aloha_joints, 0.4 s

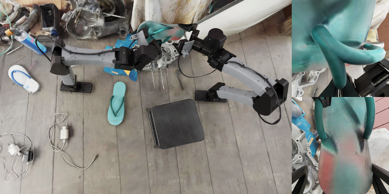R joints 41 60 37 10 -17 -67, 245 -161 258, 52 83 -21, 48 -8 87, 97. L joints -83 110 96 -16 -49 -82, 191 -67 276, 81 -48 -33, -2 -59 81, 4. Camera -204 -29 890, 19 1 -98, 7 -100 0
[-1.444, 1.914, 1.672, -0.278, -0.847, -1.433, 0.04, 0.711, 1.040, 0.648, 0.171, -0.293, -1.165, 0.99]

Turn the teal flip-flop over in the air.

[-1.444, 1.923, 1.684, -0.288, -0.855, -1.438, 0.00, 0.719, 1.039, 0.660, 0.171, -0.291, -1.156, 1.00]
